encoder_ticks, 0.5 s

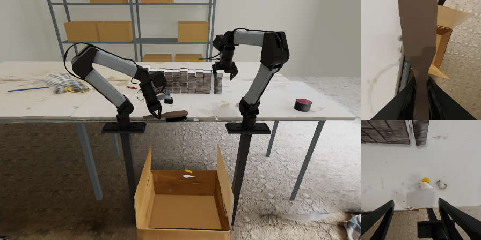R joints 30 71 67 -68 11 28, 238 -208 183, 36 0 -93, 1 -100 0, 85. L joints -64 54 25 -45 5 10, 64 143 35, 5 -29 -95, -97 -25 3, 25. Camera -908 30 560, 87 0 -49, 0 -100 0
2387,2853,2808,1278,2168,2362,85,1318,2661,2336,1537,2107,2165,25

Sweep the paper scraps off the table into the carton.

2387,2853,2808,1278,2168,2362,85,1375,2674,2502,1384,2115,2249,0
